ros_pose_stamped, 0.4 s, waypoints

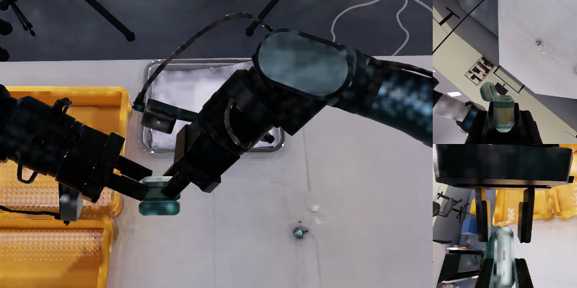R 298 57 316, -47 67 -57, 79 4 -61, 22. L 298 104 319, -31 -85 -43, 77 4 -64, 34. Camera 131 -6 860, 39 -1 -92, -1 -100 0
right_pose: {position: {x: 0.2979, y: 0.0572, z: 0.3162}, orientation: {x: -0.691, y: -0.555, z: -0.029, w: 0.461}}
right_gripper: {position: 0.0219}
left_pose: {position: {x: 0.2977, y: 0.1040, z: 0.3193}, orientation: {x: 0.456, y: 0.713, z: -0.520, w: 0.116}}
left_gripper: {position: 0.0339}

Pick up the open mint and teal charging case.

right_pose: {position: {x: 0.2977, y: 0.0572, z: 0.3163}, orientation: {x: -0.692, y: -0.555, z: -0.029, w: 0.461}}
right_gripper: {position: 0.0000}
left_pose: {position: {x: 0.2945, y: 0.0951, z: 0.3147}, orientation: {x: 0.456, y: 0.712, z: -0.521, w: 0.116}}
left_gripper: {position: 0.0341}
